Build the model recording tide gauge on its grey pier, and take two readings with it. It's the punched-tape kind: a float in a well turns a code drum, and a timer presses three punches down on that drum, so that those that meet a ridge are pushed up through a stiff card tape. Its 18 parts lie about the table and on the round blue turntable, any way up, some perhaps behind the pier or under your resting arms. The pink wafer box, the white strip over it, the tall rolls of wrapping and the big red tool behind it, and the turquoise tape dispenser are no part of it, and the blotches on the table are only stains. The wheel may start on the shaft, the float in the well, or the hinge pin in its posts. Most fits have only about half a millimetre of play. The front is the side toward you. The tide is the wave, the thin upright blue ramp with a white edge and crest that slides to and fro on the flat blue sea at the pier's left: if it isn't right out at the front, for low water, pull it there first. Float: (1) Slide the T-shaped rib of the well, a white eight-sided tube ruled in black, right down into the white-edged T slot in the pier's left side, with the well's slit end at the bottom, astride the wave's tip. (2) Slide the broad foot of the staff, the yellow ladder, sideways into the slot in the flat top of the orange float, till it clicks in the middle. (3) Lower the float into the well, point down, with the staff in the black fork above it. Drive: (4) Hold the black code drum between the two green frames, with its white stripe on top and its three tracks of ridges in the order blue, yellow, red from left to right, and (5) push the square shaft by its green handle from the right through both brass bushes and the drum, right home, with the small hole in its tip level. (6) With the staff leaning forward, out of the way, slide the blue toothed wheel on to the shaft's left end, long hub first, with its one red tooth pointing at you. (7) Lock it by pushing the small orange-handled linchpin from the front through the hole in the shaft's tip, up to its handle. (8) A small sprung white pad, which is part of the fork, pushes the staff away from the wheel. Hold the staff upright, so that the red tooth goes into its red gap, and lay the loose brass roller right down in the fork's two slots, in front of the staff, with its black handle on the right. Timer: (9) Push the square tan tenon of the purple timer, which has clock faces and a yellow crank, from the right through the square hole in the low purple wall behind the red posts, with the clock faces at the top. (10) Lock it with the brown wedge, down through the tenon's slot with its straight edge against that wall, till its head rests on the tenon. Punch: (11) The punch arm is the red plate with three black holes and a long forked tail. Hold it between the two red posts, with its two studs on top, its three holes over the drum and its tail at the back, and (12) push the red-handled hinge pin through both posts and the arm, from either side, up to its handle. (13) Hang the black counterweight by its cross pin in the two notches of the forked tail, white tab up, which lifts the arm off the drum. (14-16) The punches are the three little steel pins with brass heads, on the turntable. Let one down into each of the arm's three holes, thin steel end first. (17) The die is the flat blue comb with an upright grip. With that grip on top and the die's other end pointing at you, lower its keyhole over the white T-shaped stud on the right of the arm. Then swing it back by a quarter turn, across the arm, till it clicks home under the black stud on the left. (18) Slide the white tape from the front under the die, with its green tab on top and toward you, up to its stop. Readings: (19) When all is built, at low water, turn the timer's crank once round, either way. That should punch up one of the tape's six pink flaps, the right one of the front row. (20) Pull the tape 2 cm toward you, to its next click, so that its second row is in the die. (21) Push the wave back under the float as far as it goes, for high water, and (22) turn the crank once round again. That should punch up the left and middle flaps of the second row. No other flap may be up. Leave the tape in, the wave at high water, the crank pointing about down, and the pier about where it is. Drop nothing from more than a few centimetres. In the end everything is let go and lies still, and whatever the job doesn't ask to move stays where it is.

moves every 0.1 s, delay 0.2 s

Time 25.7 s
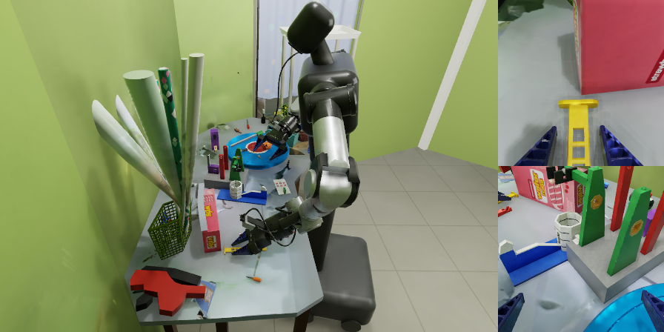C535 R512692549435537434428497570104e598627635 L481722434413549494493499600040e553627409

L496501501
L496501501
L497501501
L498502500
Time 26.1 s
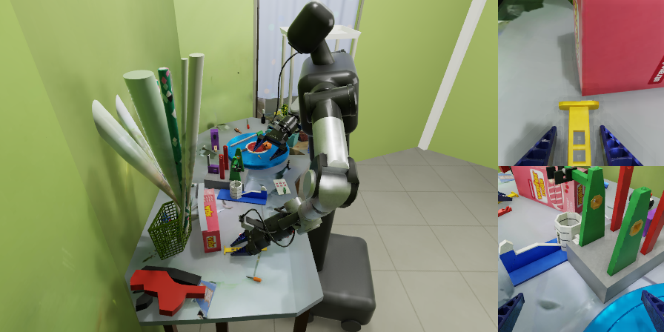C535 R512692549435537434428497570104e598627635 L480723434413549494493499600040e553628409

L498501500
L498501501
hold
hold
